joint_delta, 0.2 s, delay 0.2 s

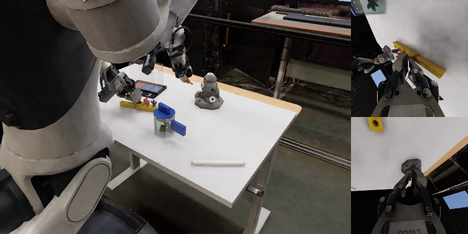R joints 25 -89 -50 -94 -20 -23 43, 452 -35 111, 35 -4 -94, 80 53 28, 5. L joints 3 -48 53 -108 111 10 -6, 340 87 33, 26 -68 -68, -24 64 -73, 0. Camera -253 -539 490, 67 52 -53, 61 -79 0

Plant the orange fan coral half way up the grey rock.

R500445484512495527562495 L503500507502498492500500
